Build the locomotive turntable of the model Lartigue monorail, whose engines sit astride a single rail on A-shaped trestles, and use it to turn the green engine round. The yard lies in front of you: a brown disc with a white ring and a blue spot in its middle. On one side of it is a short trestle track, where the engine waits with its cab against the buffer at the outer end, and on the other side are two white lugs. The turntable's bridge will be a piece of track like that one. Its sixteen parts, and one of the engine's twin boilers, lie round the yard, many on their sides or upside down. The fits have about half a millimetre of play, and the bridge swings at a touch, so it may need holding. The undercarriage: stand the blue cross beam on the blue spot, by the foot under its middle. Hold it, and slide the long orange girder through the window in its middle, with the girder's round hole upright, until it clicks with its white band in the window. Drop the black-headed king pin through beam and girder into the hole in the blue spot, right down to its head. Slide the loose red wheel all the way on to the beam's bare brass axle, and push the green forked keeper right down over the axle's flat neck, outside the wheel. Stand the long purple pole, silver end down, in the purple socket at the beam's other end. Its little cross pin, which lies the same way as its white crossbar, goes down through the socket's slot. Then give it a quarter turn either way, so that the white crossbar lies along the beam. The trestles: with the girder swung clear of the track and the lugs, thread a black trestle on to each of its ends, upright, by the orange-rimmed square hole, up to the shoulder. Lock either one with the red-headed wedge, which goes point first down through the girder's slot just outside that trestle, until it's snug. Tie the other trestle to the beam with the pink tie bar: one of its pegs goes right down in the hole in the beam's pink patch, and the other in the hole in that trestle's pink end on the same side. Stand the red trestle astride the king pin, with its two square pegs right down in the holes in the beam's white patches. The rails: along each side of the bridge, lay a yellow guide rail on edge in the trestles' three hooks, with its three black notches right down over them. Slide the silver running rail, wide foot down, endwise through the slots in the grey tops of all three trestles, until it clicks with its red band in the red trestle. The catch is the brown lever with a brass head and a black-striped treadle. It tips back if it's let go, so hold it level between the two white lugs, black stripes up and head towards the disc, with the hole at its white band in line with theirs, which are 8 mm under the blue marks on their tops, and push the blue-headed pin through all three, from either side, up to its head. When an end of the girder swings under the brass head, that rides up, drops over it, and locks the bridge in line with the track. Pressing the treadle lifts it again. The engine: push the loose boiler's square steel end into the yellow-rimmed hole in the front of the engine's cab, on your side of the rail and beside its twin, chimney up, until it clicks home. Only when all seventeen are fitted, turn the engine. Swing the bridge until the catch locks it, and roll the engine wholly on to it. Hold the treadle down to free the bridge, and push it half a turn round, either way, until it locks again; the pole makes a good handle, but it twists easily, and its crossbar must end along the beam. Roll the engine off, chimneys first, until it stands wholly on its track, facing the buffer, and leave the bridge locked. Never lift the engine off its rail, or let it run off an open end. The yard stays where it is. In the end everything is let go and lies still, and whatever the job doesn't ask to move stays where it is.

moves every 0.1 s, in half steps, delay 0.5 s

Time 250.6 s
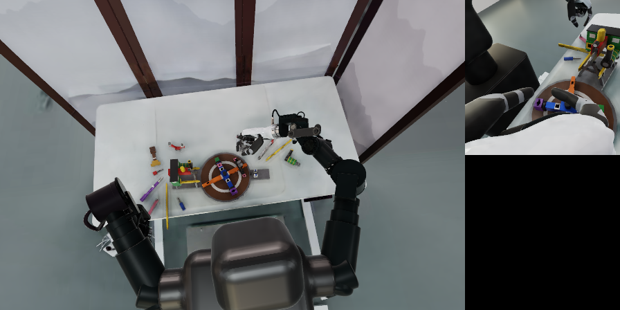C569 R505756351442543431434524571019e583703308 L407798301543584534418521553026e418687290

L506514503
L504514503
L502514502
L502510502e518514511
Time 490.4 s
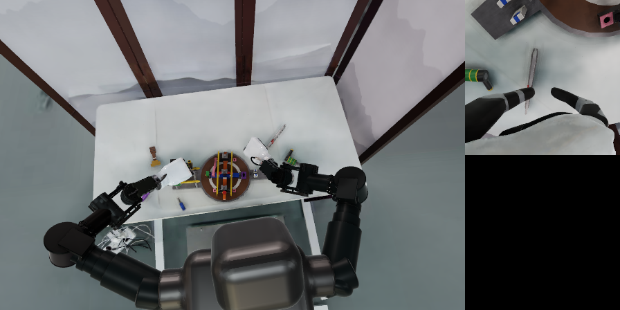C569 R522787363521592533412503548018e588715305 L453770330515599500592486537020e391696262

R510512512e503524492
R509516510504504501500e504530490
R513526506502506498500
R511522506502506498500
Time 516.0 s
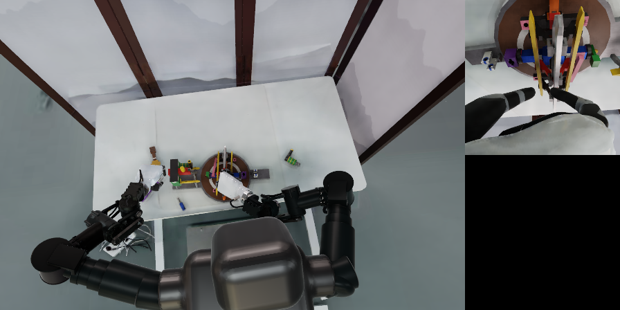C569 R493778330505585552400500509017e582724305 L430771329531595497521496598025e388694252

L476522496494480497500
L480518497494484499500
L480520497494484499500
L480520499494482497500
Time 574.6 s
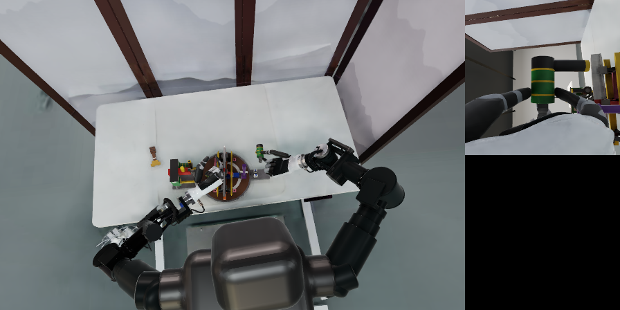C569 R525762351414489549485599494024e602695298 L478752344496480598590542512027e403747252

R479486491487510518490 L502484502516508517500
R489494492492506511490 L502488502510504512500
R489494494492508511490 L502488502511506510500
R481486495489510516490e511524494 L502488502516508515500
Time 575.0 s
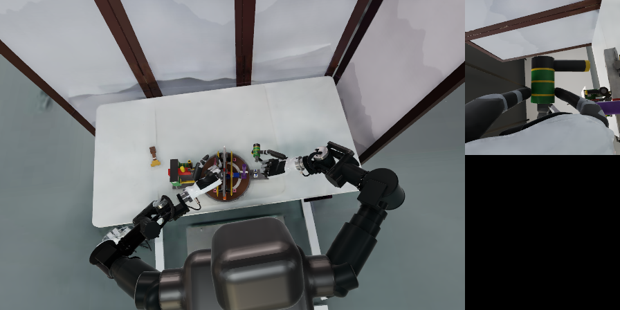C569 R522759350418484555474596490024e603696298 L478750345503471596586550512027e402744254

R479486491487510518490e511528494 L499486504517506519500
R485498490485512518490 L501486504517506519500
R481492491487512520490 L501486504519508517500
R481490491487512518490 L502488502517508517500
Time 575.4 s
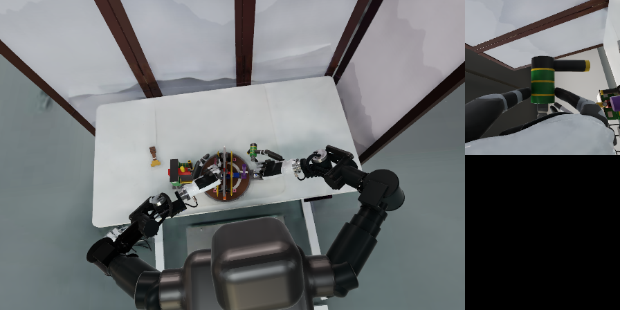C569 R518756349423480561464592485024e604698298 L479748345511463592581557513027e401742256

R480490489485510518490 L501488504517508517500
R477488490486510522490 L503488505519508519500
R479492491489510518490e503530496 L501490504517506517500
R480494489485510518490e503534494 L502490502519508517500
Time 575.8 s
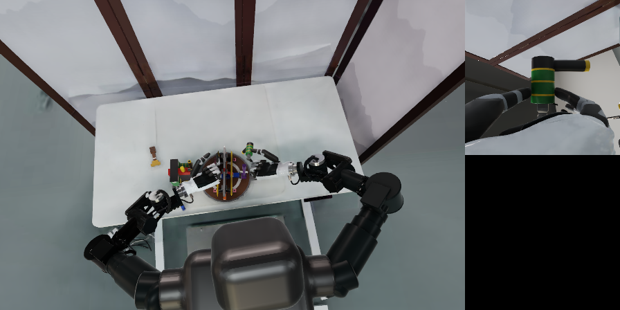C569 R514751349432475569450585482024e605702297 L479746345521454587574565517027e399739259

R480496489482512521490 L504494503521508522500
R484500489487510516490 L501492504516506515500
R484498489487510518490 L501494504517506517500
R481490491484514526490 L504498503522508524500
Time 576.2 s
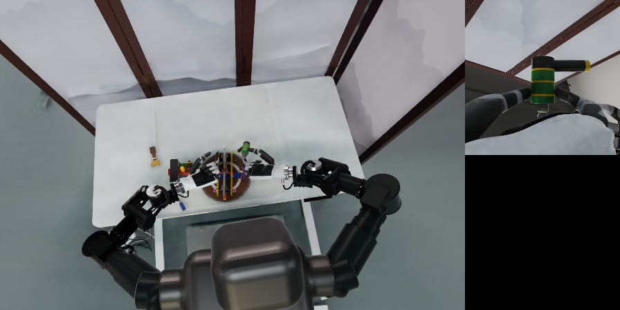C569 R510747348442471576437575480024e606705296 L480744346532447579566572522027e399736261

R480494489479514527490 L503496505526510525500
R480496489479514527490 L505498505526510525500
R485498490481516527490e491558490 L505502505526510527500
R488504488479516529490e492566485 L507504505526510527500e500470524
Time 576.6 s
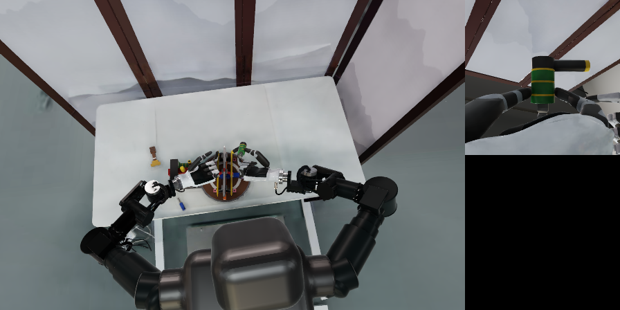C569 R507745347452471583426564480024e606711296 L481744346543443570558577528027e399733264

R494518489485508516490 L507506505526510525500e502468525
R495514491493500503490 L505500507528508525500
R498504498 L507504507526508527500
Re502516490 L507508505522508524500
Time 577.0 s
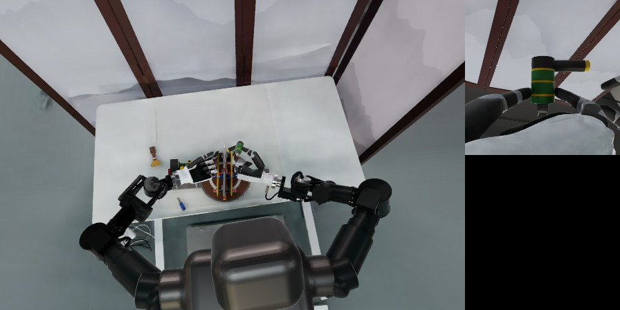C569 R504741347468473591413545483024e604717296 L482745346558441556545581539028e399730267

Re504518490 L507502505516506515500
R501512496 L508504503514504514500
L510508504516504517500
L510506502514506514500e504480515
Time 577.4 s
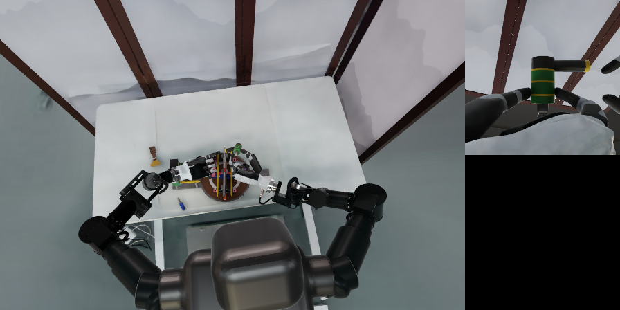C569 R503742346475477594408536484024e603724294 L483748347573445541532580551028e399725271

L508500499509504510500e502480512
L506494503511504510500
Re502514490 L508500501512504512500
Re502516490 L510502502512504512500
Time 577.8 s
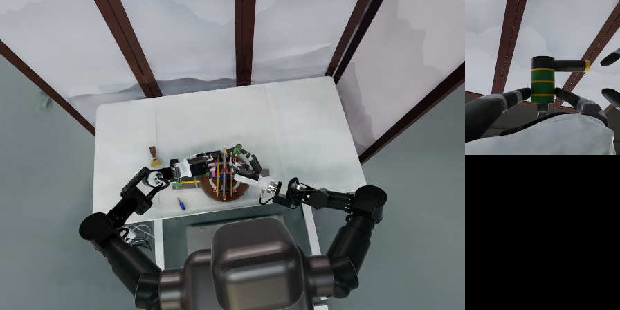C569 R503743346475478594408536484024e604726293 L484750348581451531523576560028e400723273

R502508498 L510502500510504512500
L508500499507504509500
L508496499503504505500
L510496500504502503500
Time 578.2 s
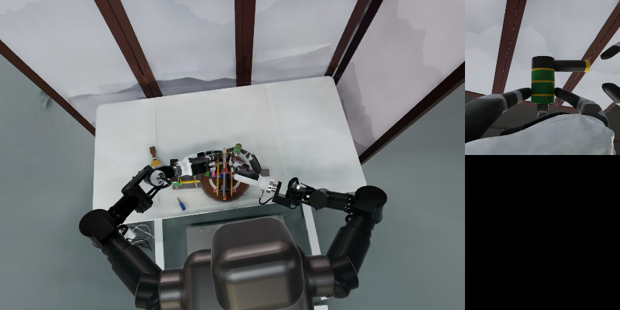C569 R503742346475477594408536484024e604726293 L485751348586456525518574565028e401721275

L510498502
L510496500504502503500
L510496500
L510494500503502505500
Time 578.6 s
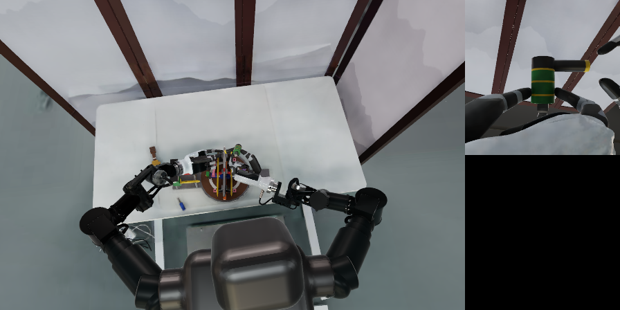C569 R503743345475478594408536484024e604728292 L487752348590461521514571569028e401720276

L510496500
Re501512494 L510494500504502503500
Re501512494 L510496500
R498506498 L508496499
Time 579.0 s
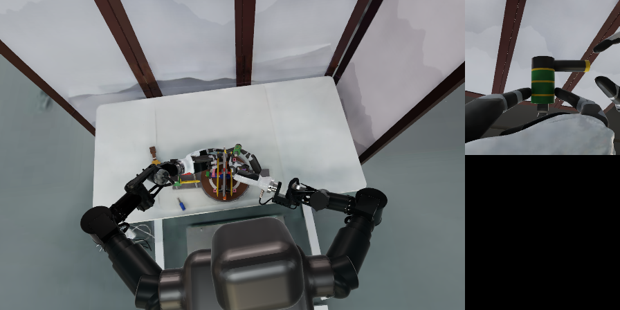C569 R503742345475478594408536484024e604728292 L488752349590462520513569571028e402719277

L505498497
R500496502 L502498498
hold
hold
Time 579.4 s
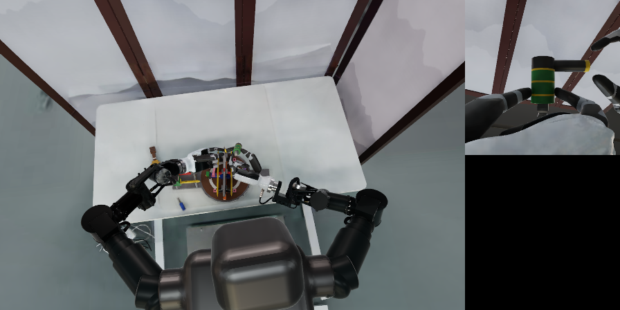C569 R503742346475477594408536484024e604729291 L490751349591464519512568572028e402719278

hold
hold
hold
L506496501
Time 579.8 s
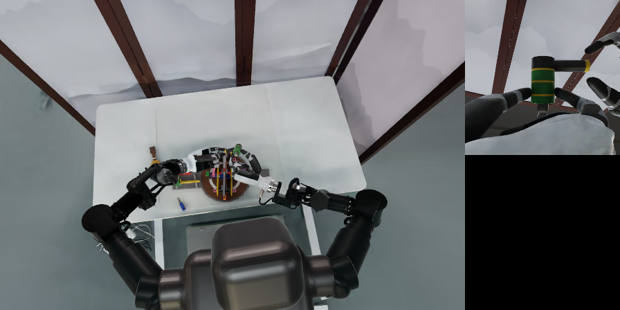C569 R503742346475478594408536484024e604729291 L490751349591464518512568572028e403719278

L512494502502502502500
L516492503
L516494503
L512494502
L510494502
L510496502502500500488
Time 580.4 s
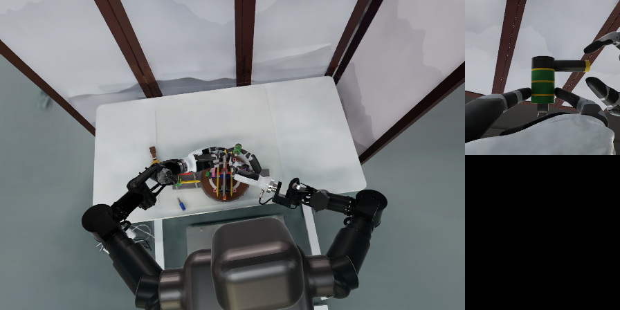C569 R503742346475478594408536484024e604729291 L491751349592464518512568572028e403719279

L508498501502500500488
L506500501500500500488
L504500501500500500493
L504500501500500500489
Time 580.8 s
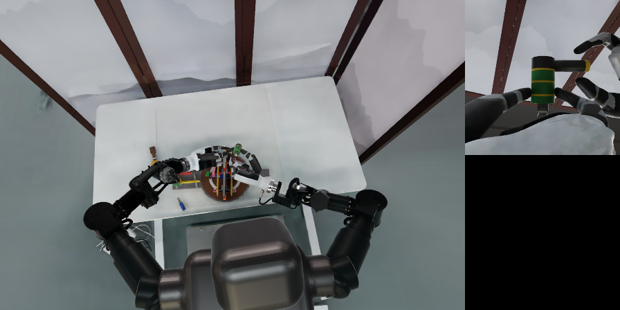C569 R503742346475478594408536484024e604729291 L493750350592465517512568573028e404718280

L502498500500500500491
L502498500500500500492
L502498500500500498492
hold
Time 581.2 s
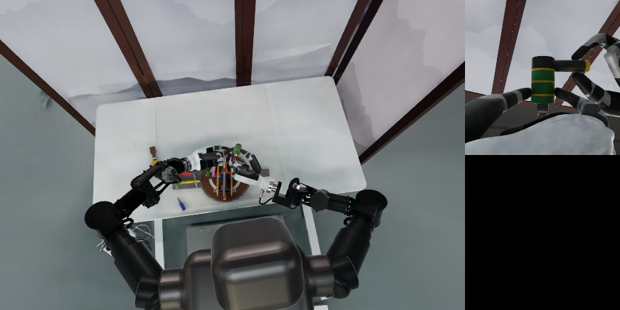C569 R503742345475478594408536484024e604729291 L494750350592465517512567573014e405718280

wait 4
R500500500500500500514
R500500500500500500509
R502502498500500500519
R505502497500500500516
R502502498500500500509
hold
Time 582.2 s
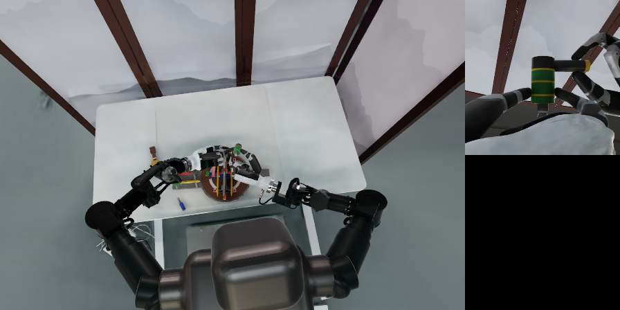C569 R503742346475478594408536484024e604729291 L495750350592465518512567573013e405718281

hold
hold
hold
hold
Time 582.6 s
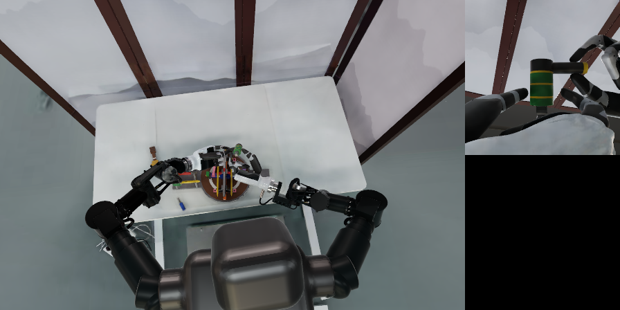C569 R503743345475478594408536484037e605729290 L495749350592464517512567573013e405719281

R499492496
R495484491
R492476489
R492472489
R493474491
R499474494
R505470495500498502500
R507466495e511496492
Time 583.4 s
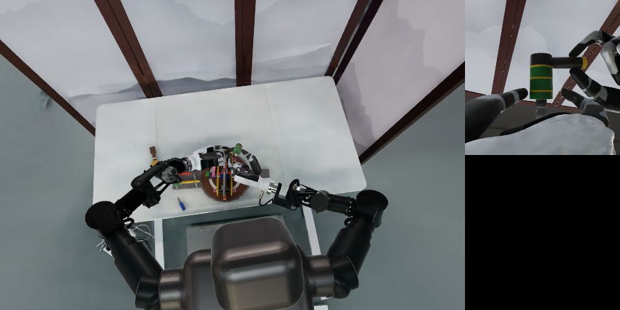C569 R503741344475478594408536484037e605729290 L495749350592465517512567573013e405718281

R507468497502500502500e510498491
R505478493
R505478495500500502500
R514482498
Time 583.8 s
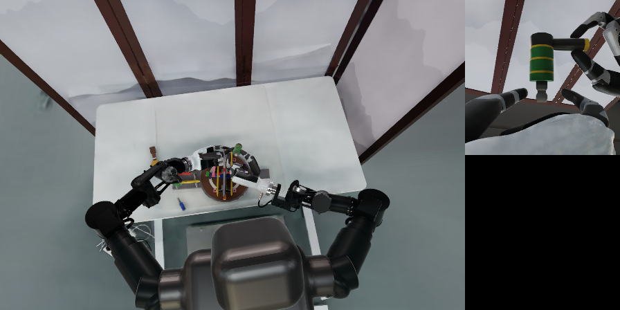C569 R502737342475478594408535484037e605727291 L495749350592465517512567573013e405718281

R526492500
R532498501
R532500501498500502500e523502473
R530500501e521504473
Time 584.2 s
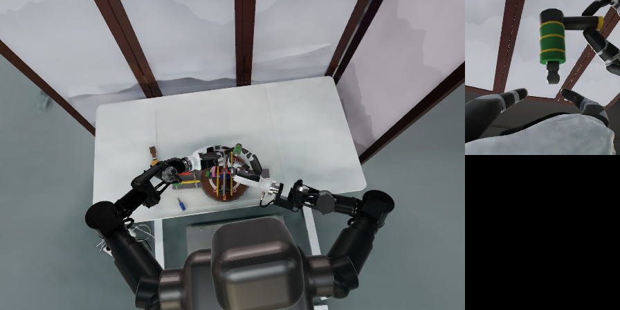C569 R503731341475478594407534483037e608726289 L495749350592465517512567573013e405718281

R522508500
R518512501
R516518501
R518528501
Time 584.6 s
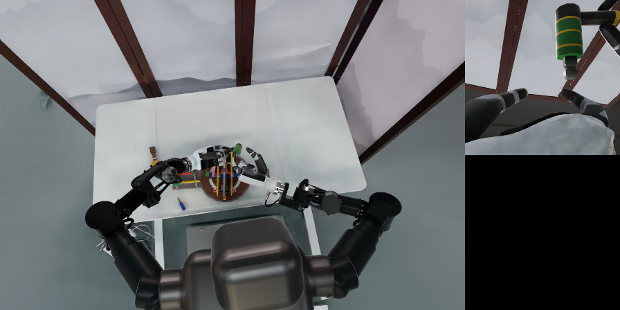C569 R507729341475477594407533483038e611724287 L495749350592465517512567573013e405718281

R518528501500502498500
R516526501
R514526502498502498500
R512528502
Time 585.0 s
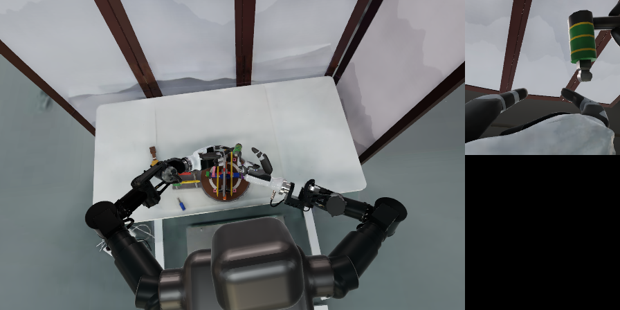C569 R512730341475477594407532483038e614725283 L495749350592465517512567573013e405718281

R512528502498504498500
R510528502
R508528499500502498500
R506520499
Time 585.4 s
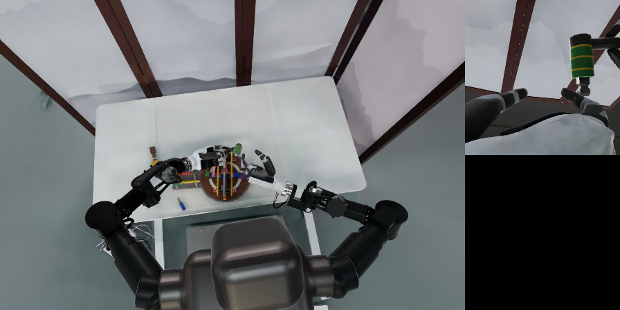C569 R514735341475477594407533483038e615726281 L495749350592465517512567573013e405718281

R502508500 L498500498511508508492
L496500497522518514492
L493496503526520512492
L494498501526518512492
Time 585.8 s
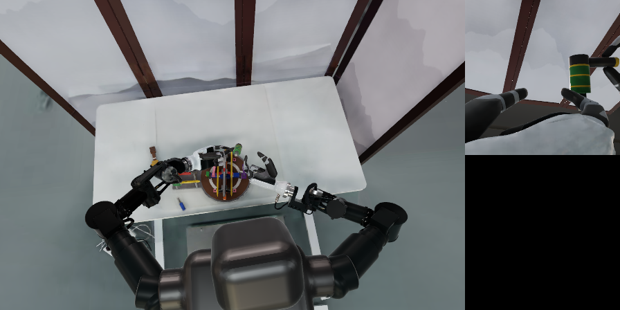C569 R517741341477478595407534485038e615727280 L495749350592465517512567573013e405718281

L492498499526518514492
L492498499526520514492
Re501508494 L490500500526518512492
Re501508494 L490502496526518512492
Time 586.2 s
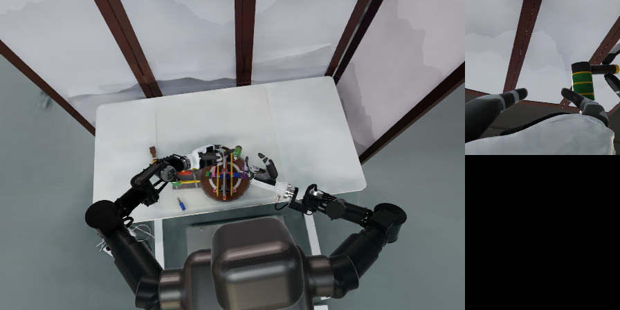C569 R517743341477478595407535485038e615728280 L494750349595470506514560578013e405717281

R500506498 L489504494526520514492
L488502496526520514492
L488504496526518512492
L488506496528518513492
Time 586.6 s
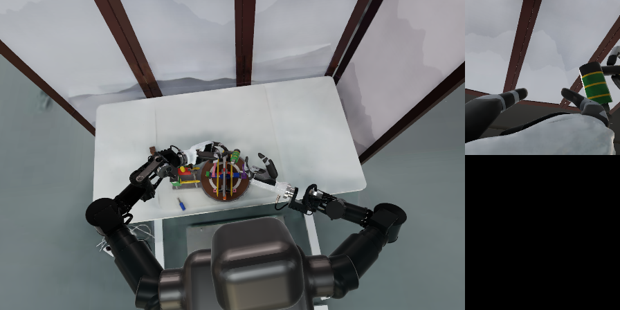C569 R517742341477478595407535485038e615728280 L492751348597481487521546586013e406715283

L487508494526520514492
L487508494526520514492
L489508494526520512492
L487510492526520512492
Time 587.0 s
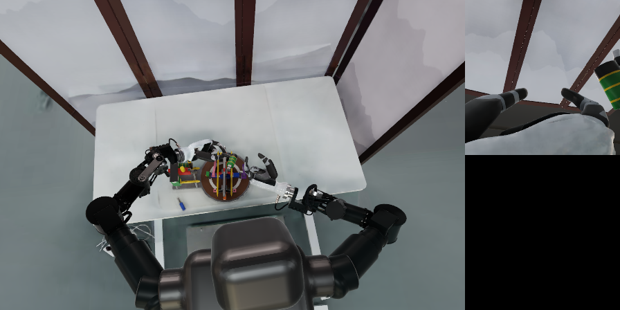C569 R517743341477478595407534485038e615729279 L490752346595495470530532590013e407714283

L487512494526518514492
L487512494526518514492
L485512493526518512492
L483512493526518512492
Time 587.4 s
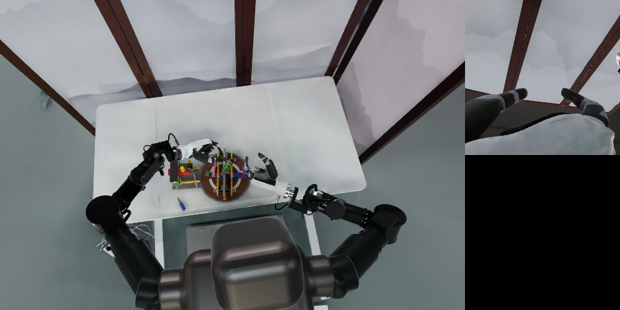C569 R517743341477478595407535485038e615729279 L487755345589513457541517590013e407713284

L483514493526520514492
L485514492526520514492
L485514493526518512492
L485514492526520512492
